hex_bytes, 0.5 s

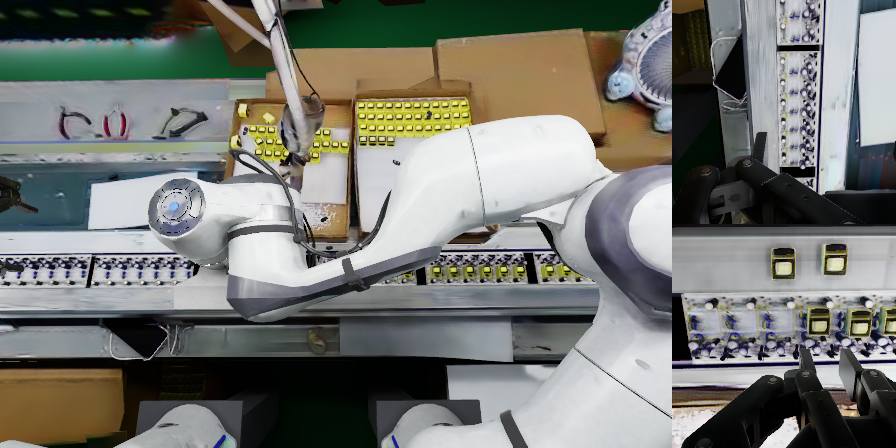R -190 728 146, -3 100 2, -100 -3 0, 25. L -486 561 147, 0 100 0, 0 0 100, 88. Camera 762, 0 96 29, 100 1 0

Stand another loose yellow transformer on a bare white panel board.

70C5237907F180E7E4B8C800800800800800800000
